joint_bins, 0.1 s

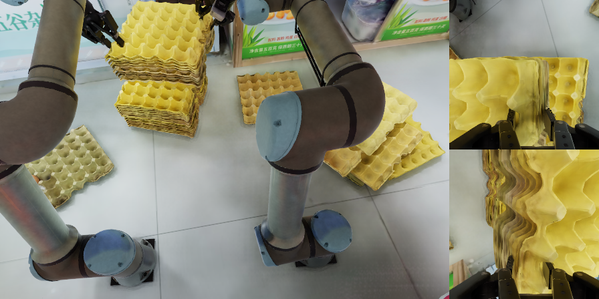R joints 95 -72 71 -115 -68 27, 698 -9 387, 35 41 -84, 19 85 50, 40. L joints 89 -68 58 -73 -120 14, 615 292 388, -11 -49 -86, 19 84 -50, 40. Camera -143 -6 962, 50 -3 -87, -9 -100 -1

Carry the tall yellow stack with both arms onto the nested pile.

129 128 130 126 127 130 2 129 128 128 128 128 129 5
